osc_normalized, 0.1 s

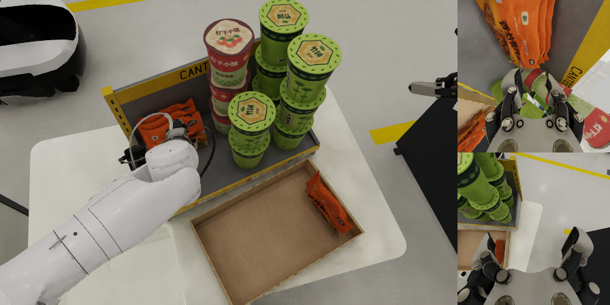R 492 -438 407, 79 21 -57, 25 -97 0, 125. L 612 59 221, 74 -12 -67, 67 5 74, 44. Camera 196 63 897, 44 -13 -89, -28 -96 0

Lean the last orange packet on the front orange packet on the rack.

[0.000, 0.000, 0.000, 0.000, 0.000, 0.000, -1.00, -0.126, -0.098, -0.004, 0.029, 0.024, -0.116, 0.29]
